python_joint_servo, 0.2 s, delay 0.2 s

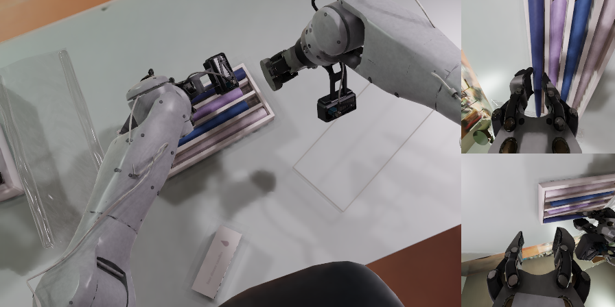R joints 9 -62 -32 -59 -142 -5 -50, 548 -175 122, 11 32 -94, -21 93 30, 61. L joints 26 -91 -28 -39 73 -37 -46, 565 11 50, 30 -19 -93, -95 -17 -27, 16. Camera 192 33 1288, 20 -6 -98, -29 -96 0
right.servo_j([0.162, -1.076, -0.565, -1.023, -2.471, -0.091, -0.872])
right.gripper.move(0.061)
left.servo_j([0.446, -1.595, -0.481, -0.679, 1.268, -0.643, -0.806])
left.gripper.move(0.016)

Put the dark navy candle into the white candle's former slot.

right.gripper.move(0.060)
left.servo_j([0.427, -1.637, -0.471, -0.614, 1.278, -0.644, -0.796])
left.gripper.move(0.027)
